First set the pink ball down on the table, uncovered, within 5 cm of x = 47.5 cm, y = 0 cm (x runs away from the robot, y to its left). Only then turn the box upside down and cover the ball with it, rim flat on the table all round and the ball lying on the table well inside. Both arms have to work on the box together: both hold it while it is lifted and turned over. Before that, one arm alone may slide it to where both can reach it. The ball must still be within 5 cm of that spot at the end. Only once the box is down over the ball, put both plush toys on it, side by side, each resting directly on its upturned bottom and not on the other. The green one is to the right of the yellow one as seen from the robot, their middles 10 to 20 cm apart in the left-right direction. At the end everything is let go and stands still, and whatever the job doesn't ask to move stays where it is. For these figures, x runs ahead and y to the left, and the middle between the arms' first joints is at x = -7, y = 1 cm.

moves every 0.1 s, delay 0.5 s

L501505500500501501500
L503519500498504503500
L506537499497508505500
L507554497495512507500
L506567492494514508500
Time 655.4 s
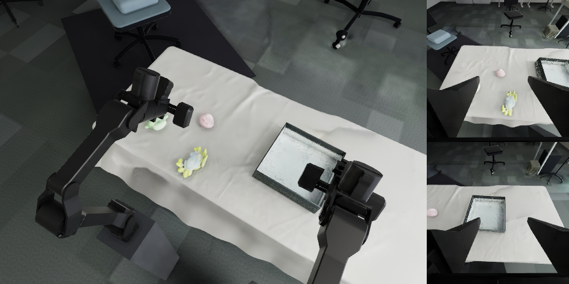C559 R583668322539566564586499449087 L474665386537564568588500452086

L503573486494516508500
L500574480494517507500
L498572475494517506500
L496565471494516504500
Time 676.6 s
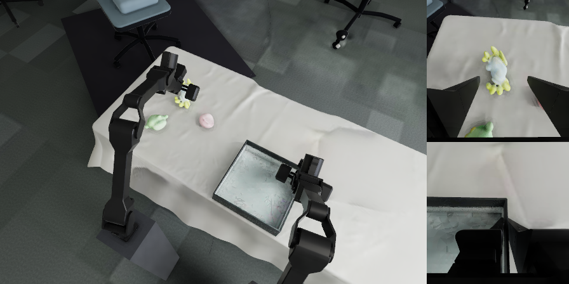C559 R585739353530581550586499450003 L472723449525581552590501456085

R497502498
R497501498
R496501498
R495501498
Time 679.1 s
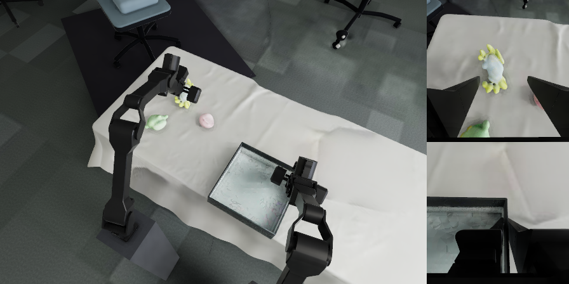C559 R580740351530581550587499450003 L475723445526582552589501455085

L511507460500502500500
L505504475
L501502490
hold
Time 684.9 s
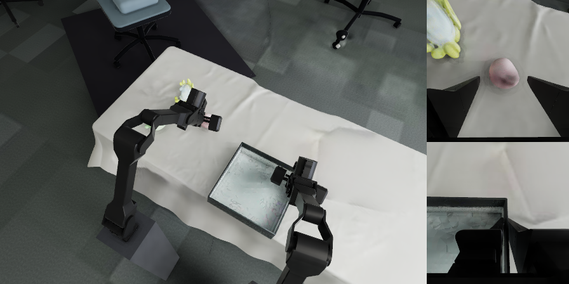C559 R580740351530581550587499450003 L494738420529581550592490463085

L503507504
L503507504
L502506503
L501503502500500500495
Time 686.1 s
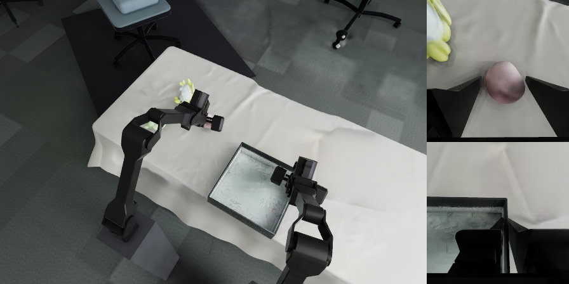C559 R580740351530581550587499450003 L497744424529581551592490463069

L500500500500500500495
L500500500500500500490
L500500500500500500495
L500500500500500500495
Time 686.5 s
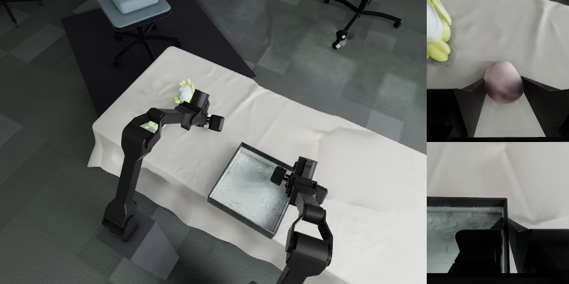C559 R580740351530581550587499450003 L497744424529581550592490463054

L500495500500500500495
L500491500500500500505
L501489500
L501489500
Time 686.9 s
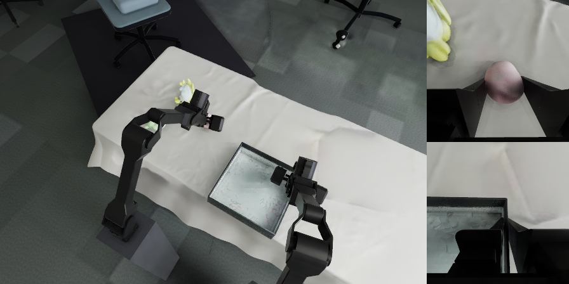C559 R580740351530581550587499450003 L497744424529581550592490463052

L499489500
L499489500
L500493500
hold
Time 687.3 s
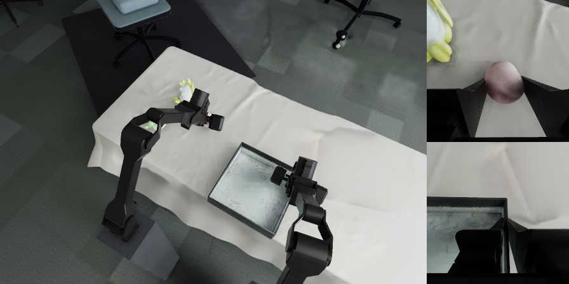C559 R580740351530581550587499450003 L497742424529581550592490463051

hold
hold
hold
L505500500
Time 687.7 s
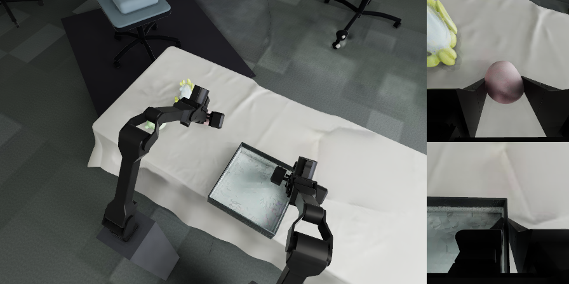C559 R580740351530581550587499450003 L497738424529581550592490463051

L520500498500502500500
L539498496500504500500
L556498491500506500500
L568498484500507500500
L575499476500508500500
L577499469500509500500
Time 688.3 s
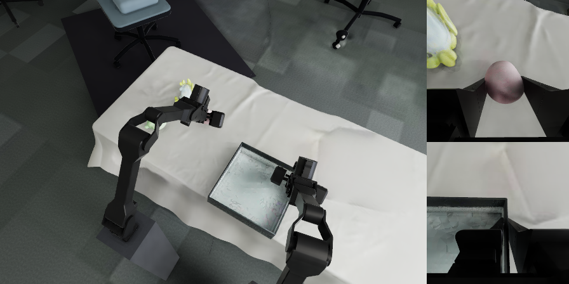C559 R580740351530581550587499450003 L498737424529581550592490462051

L574500464499509500500
L567500461499508499500
L556500462500507499500
L541501469500505500500
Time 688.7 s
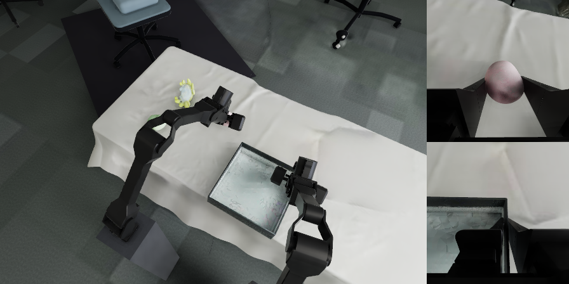C559 R580740351530581550587499450003 L521737420534581547588490454051

L524501480
L509501492
hold
hold
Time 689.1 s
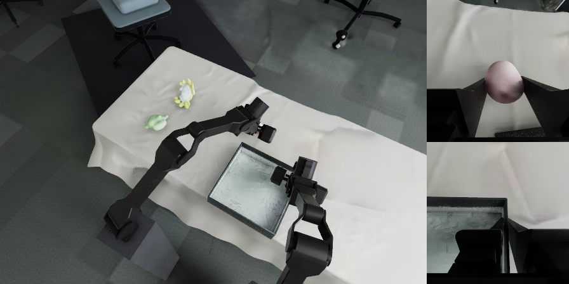C559 R580740351530581550587499450003 L550737406540581542582489444051

hold
hold
hold
hold
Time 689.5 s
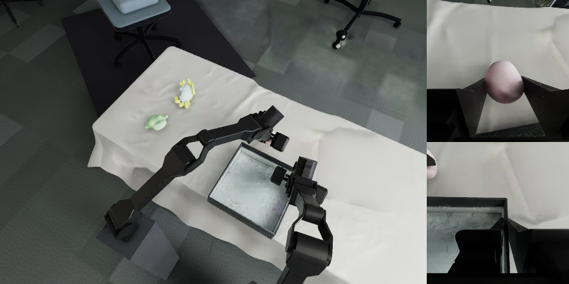C559 R580740351530581550587499450003 L559738399541582541580490441051

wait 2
L500505500
L500509500
L500513501
L500514501
L500508500500500500536
L500504499500500500536
L500501499500500500524
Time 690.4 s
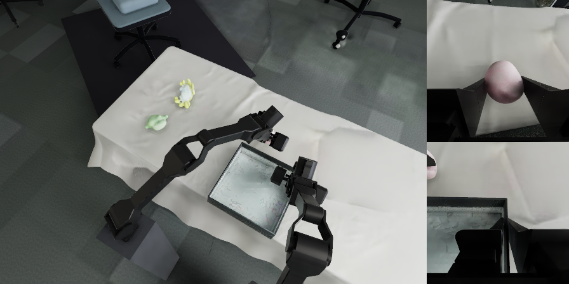C559 R580740351530581550587499450003 L559739400541581541580490441051

hold
hold
hold
hold
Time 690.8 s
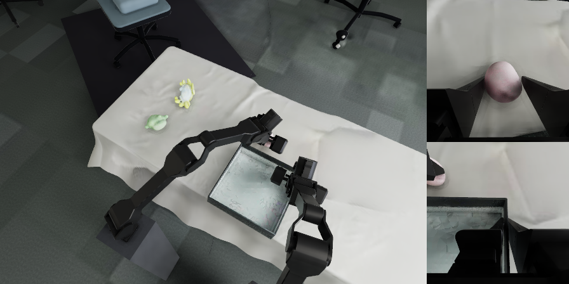C559 R580740351530581550587499450003 L559743400540582541580490441073

hold
hold
L498495499
L498490498
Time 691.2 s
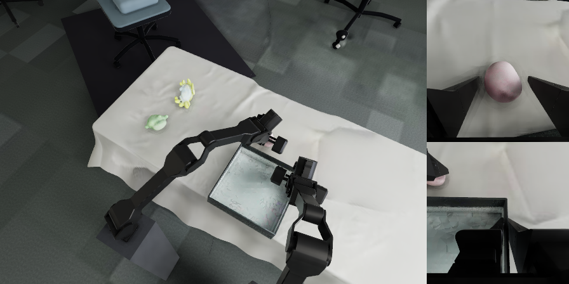C559 R580740351530581550587499450003 L559743400541581541580490441086

L497487497
L497487497
L496488497
L497488497
L497488497
L497488496
L496488497
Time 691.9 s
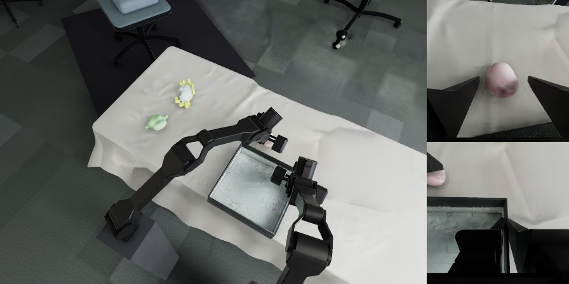C559 R580740351530581550587499450003 L558739399541581541580490441086

L497487497
L498493498
hold
hold
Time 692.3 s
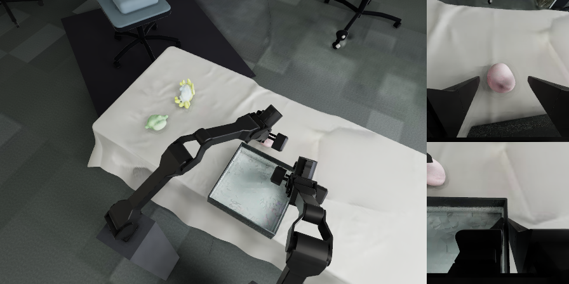C559 R580740351530581550587499450003 L557734398541581542580490441086

hold
hold
hold
hold
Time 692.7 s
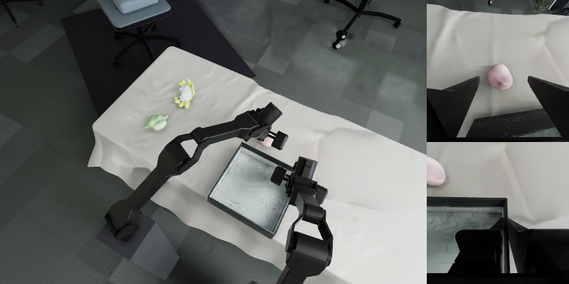C559 R580740351530581550587499450003 L556730397541581542580490441086

L497499499499500501500
L489498496497500504500
L478495492493499508500
L468492487490499511500
L461489483489498513500
L458487480488498513500
L457486478488497513500
L461486479489497512500
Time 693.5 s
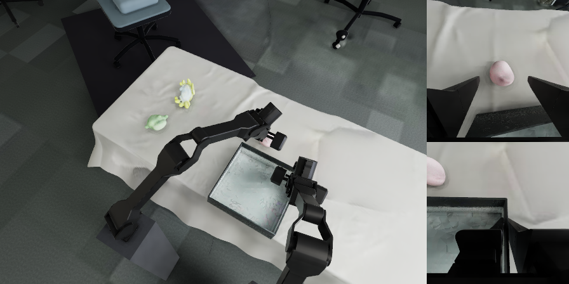C559 R580740351530581550587499450003 L553730396537584539581491442086

L468487483491498510500
L480491489494499506500
L492496495
L499499499
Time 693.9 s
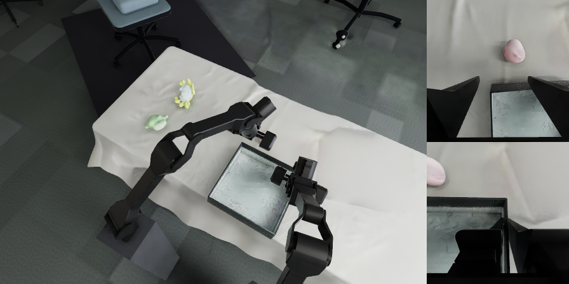C559 R580740351530581550587499450003 L538725389521594526584496445086

hold
hold
hold
hold
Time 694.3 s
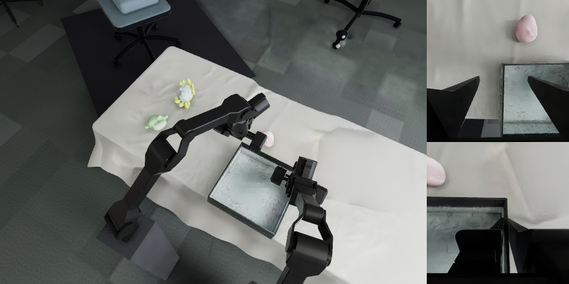C559 R580740351530581550587499450003 L527720383509598516585500448086

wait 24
R500500500500500500514 L501505500500500500491
R499500500500500500513 L501510500500500500491
R500501500495500504512 L500514500500500500489
R500501501490500507500 L500515500500500500495
R500500500487501508500 L500515499500500500486
R501500500487501507500 L500513500
R500500500492500505500 L499509500500500500495
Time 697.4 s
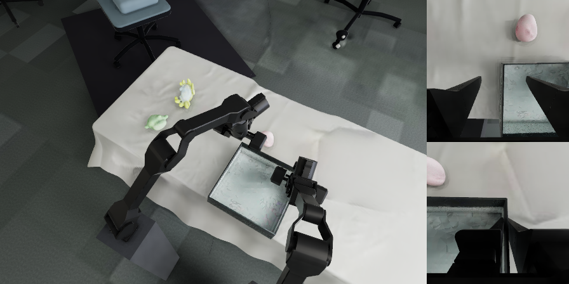C559 R580740351530581550587499450011 L527721383510598515585500448076

R500500500493500505500 L500508500500500500496
R500501500492500505500 L500510500500500501489
R500499500492501505500 L500509500
R500500500493500504500 L500509500500500500495
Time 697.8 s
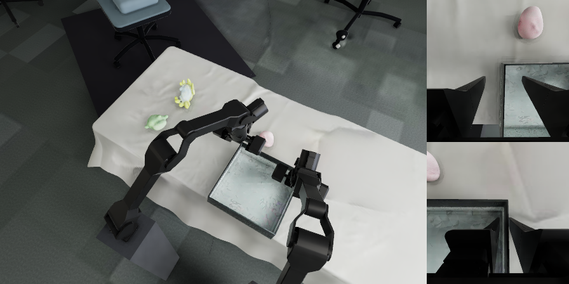C559 R580740351523590538586499450016 L527727382510598515585500448058

R500500500493500504500 L500508500500500500489
R500500500493500504500 L500508500
R500500500494501504500 L500506500
R500500500497500502500 L500507500500500500490
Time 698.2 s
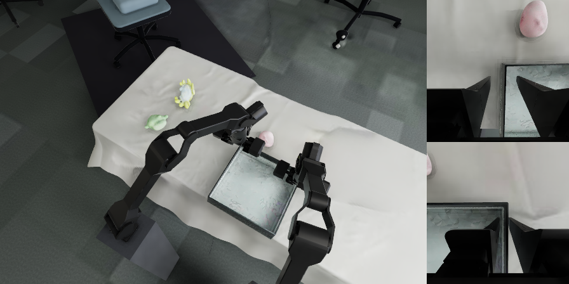C559 R580740351517595527586499449016 L527730382510598515585500448049

L500506500500500500491
L500506499
L500506500
L500506500
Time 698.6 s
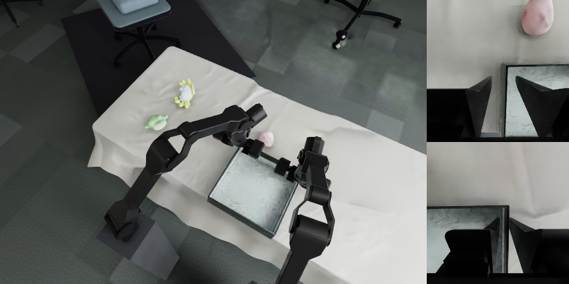C559 R580740351511598517586499449016 L527733382510598515585500448041

L500505499
L500505499500500500492
L499505500500500500492
L500505500
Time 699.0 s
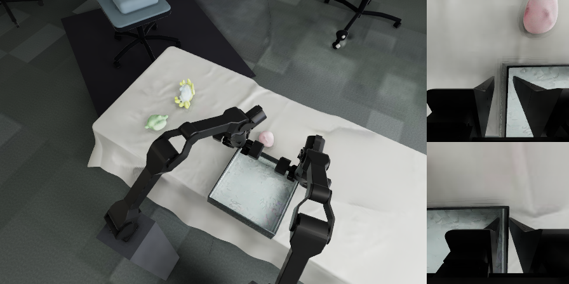C559 R580740351510598516586499449016 L527735382510598516585500448033

L500505500
L500506500
L500505500
L499504500
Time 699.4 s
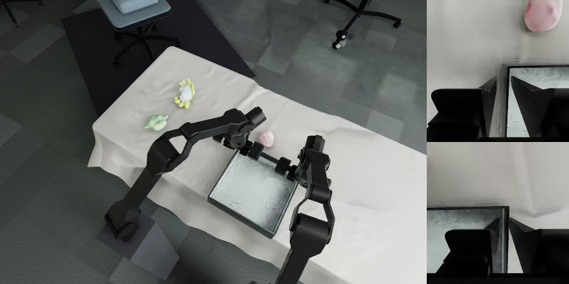C559 R580740351510598516586499449016 L527736382510598516585500448025

R500500500500500500484 L500502500500500500478
R501499500500501500484 L500501500500500500478
L500501500500500501492
hold
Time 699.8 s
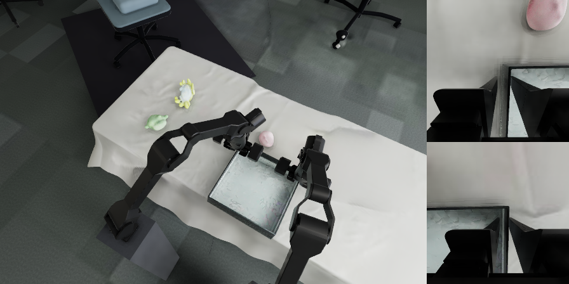C559 R580740351510598516586499449016 L527738382510598516586499448022

hold
hold
hold
hold
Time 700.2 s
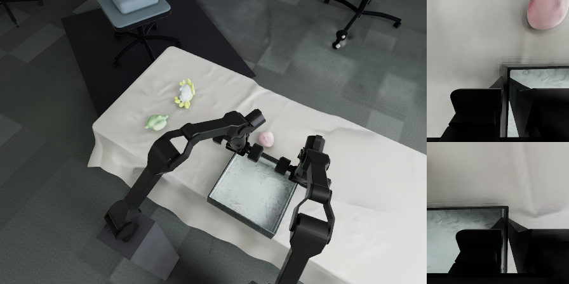C559 R580740351510598516586499449003 L527739382510598516585500448003

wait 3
R499496502500494499497 L499496502501506500498
R498492503501488497498 L498492503503512501498
R498489504502491496497 L497488503504509500498
R497488503503497497497 L497486504504503498497
R497487504504500498496 L497485504504500497497
R497486504504499498496 L497485505504500497497
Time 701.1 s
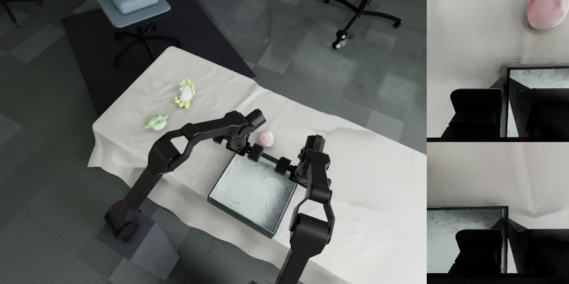C559 R580740351510598516586499449003 L527739382510598516585500448003

R498486504503500498496 L497486505504500498497
R498486504503500497496 L497487504504500498497
R498487504504500497496 L497486504504500498497
R497487504504500498496 L497485505504500497497
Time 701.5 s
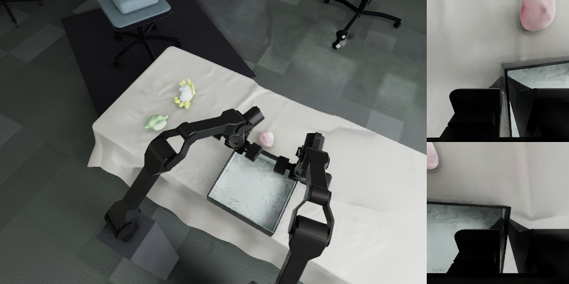C559 R579735353512597520590497457004 L526735384512597519580502440004

R497486504504500498496 L497485505504500497497
R498486504504500497496 L497486505504500497497
R497487503504500497496 L497486504504500498497
R497487503504500497496 L497486504505500497497
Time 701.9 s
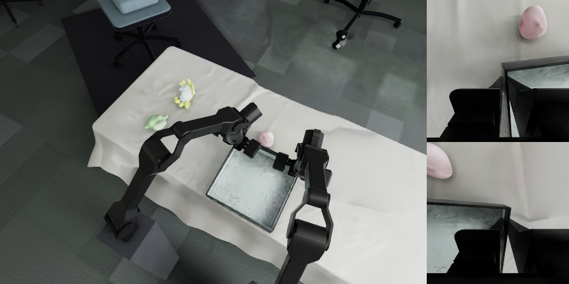C559 R578730355515596525591497458004 L525730385515596524580503440004

R497486504505500497496 L497485505505500497497
R498487504504500498496 L497486505505500497497
R498487504504500498496 L497486505505500497497
R497486504505500497496 L496486504505500497497
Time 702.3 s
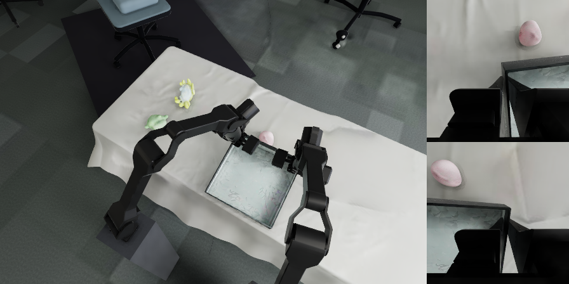C559 R577724356518593531590496457004 L524724387519594529580503440004

R497486504505500496496 L497484505505500497497
R497486504505499497496 L497486504505500497497
R498487504505500497496 L497486504505499497497
R498487504505500497496 L497486504505500497497
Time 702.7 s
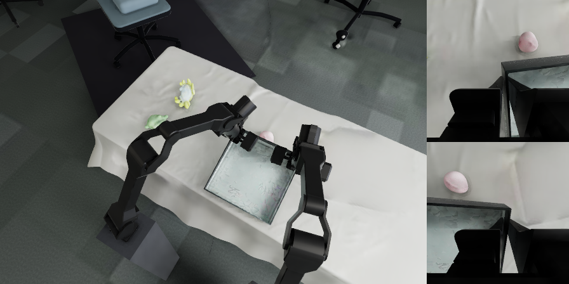C559 R576719358522591536590496457004 L523719389522591535580504440004

R498486504505500497496 L497485505505500497497
R497486504505500497496 L497485505505500497497
R498487504505500497496 L498486504506500497497
R498487504505500497496 L497485505506500496497
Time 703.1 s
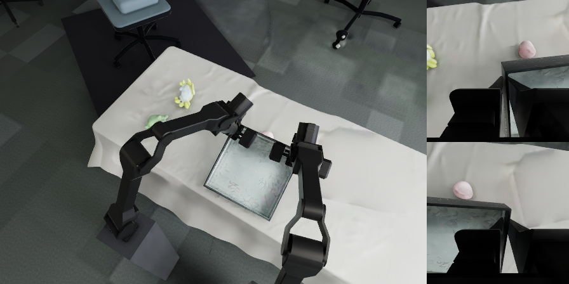C559 R575714360525587543590495457004 L522714391526587542581504441004

R498486504506500496496 L497485505506500496497
R499486504506500496496 L498485505506500496497
R500487505506500496496 L498486505506499497497
R499487505506500497496 L499485506506500497497
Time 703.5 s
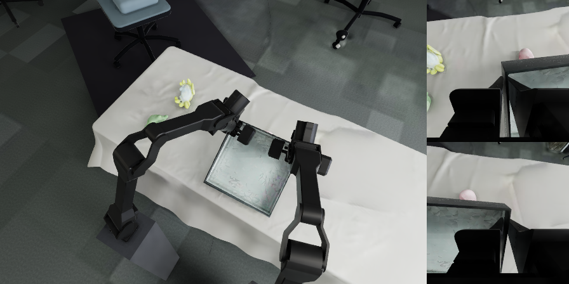C559 R574708362529582549590494457004 L521708393529583548581505441004

R500487505505500497496 L500485506506500496497
R501487505505500496496 L499485506506500496497
R501486506506500496496 L500485506507500496497
R501487506506500496496 L500485506507500496497
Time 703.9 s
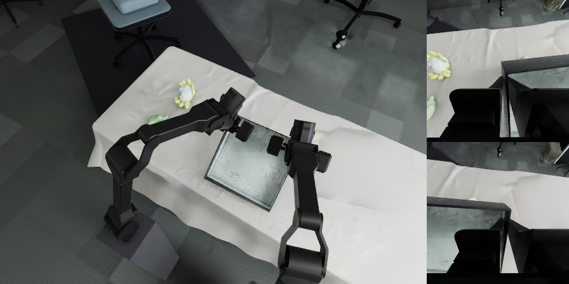C559 R573703364533577555590493456004 L520703395533577554581506442004

R502487505506500496496 L501485506507499496497
R502487505507500496496 L501486506506500496497
R502487506507500495496 L501486507507500496497
R503487506507500495496 L502486506507500495497
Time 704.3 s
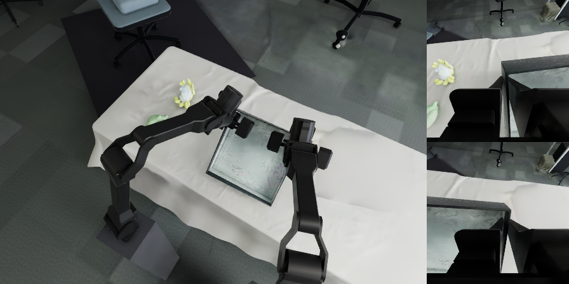C559 R574698366536570561589493455004 L521698397537571560581507442004

R503487506506500496496 L502486507507499495497
R503488506506500496496 L502485507507499496497
R503487507507500496496 L503486507507500496497
R504487507507500495496 L503486507507500495497
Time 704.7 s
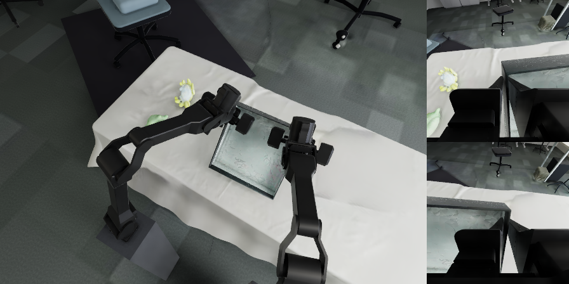C559 R574692369540562567589492455004 L521693400540563566582508443004

R505487507507500495496 L503486507507500495497
R505488506507500495496 L503486507508500495497
R504489507507500495496 L504487507508500496497
R505489507507500495496 L504487508508500496497
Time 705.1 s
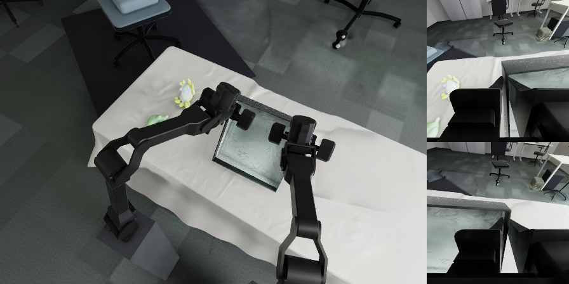C559 R575687372543553573588492454004 L522688403543554572583508444004

R506489507507500495496 L504487508508500495497
R506490508507500495496 L505488508508499495497
R505492509507500495496 L505489508508499495497
R506492509508500495496 L505489509508500495497
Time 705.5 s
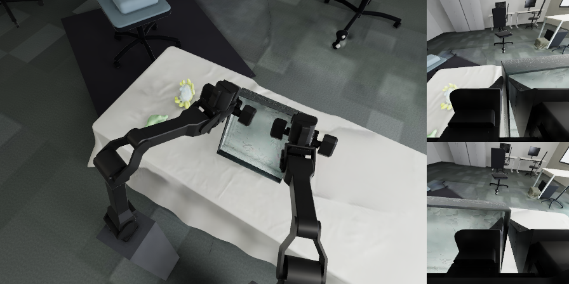C559 R577682375546543578588491453004 L524683406547543577583509445004

R506493509508500495496 L505490510508500495497
R507493509508500495496 L505491510508500495497
R507494510507500495496 L506492510508500495497
R507494511507500495496 L506493511508499495497
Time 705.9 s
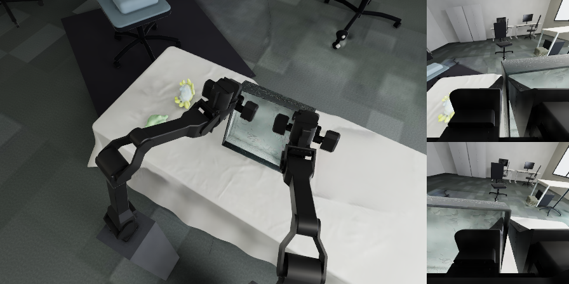C559 R579678379548531582587490452004 L526678409549532581584510446004

R507495511508500495496 L506493512509499495497
R508496511509500495496 L506494512509500495497
R507497511509500494496 L506494511509500494497
R508497511508501494496 L506495511509500494497
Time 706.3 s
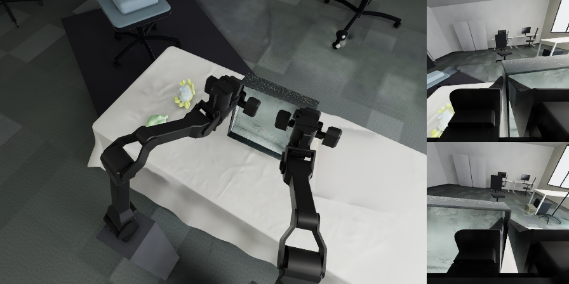C559 R581675383550518585587490451004 L529675413550519584584510447004

R507499511508500494496 L506495511509500494497
R507498511509500495496 L506497512509499495497
R508500511509500495496 L506498512509499495497
R507500511509500494496 L506498511509500494497
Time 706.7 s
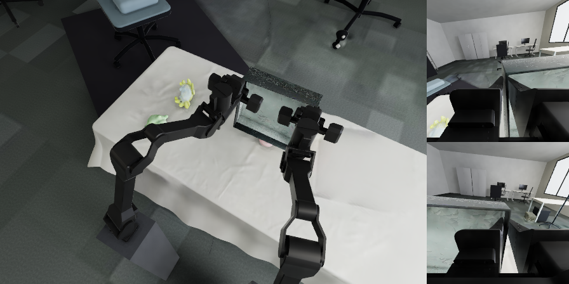C559 R584673388550505586586490450004 L531674418551506586585510449004

R507501511509500494496 L506499511510500494497
R508501510509501494496 L506499511510500494497
R507503510509501494496 L506500510510499494497
R507503510509500494496 L505502511509499494497
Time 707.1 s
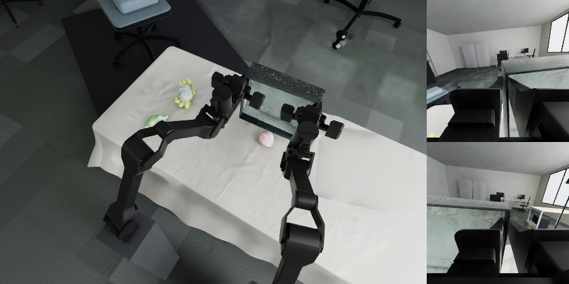C559 R587673392550491586586490449004 L534673423551492586586510450004

R507505510508500495496 L505503510508500495497
R507507510506500496496 L505503510507500496497
R506507509505501496496 L505505509506500497497
R506508508505501496496 L505506508506500496497
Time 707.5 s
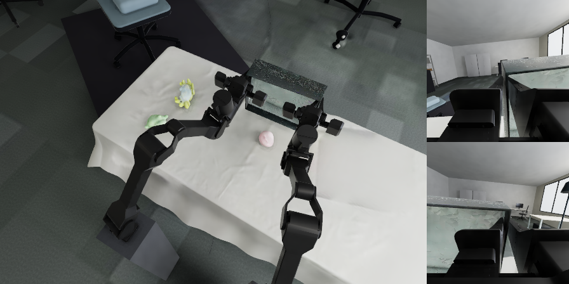C559 R590673397549476584585490448004 L537674428550477584587510451004

R506509507505500497496 L504506508506500496497
R504510507505500497496 L504507507505499497497
R503506504503500498496 L502504505503499498497
R503505503503500498496 L501504504503500498497
